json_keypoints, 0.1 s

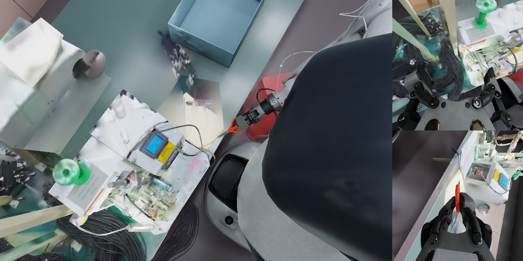R 167 -176 73, 41 79 -45, 23 38 89, 8. L 357 450 373, 76 -30 -57, -38 -92 -1, 121. Camera 227 76 975, 9 -15 -98, -86 -51 0
{"right": {"points": [117.8, -270.9, 127.1, 164.3, -181.2, 61.0, 170.7, -170.4, 85.9]}, "left": {"points": [265.4, 486.6, 441.7, 329.9, 385.1, 371.8, 383.3, 515.1, 373.7]}}

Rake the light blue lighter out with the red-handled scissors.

{"right": {"points": [133.6, -250.0, 142.4, 166.8, -153.4, 78.6, 169.9, -144.8, 96.4]}}
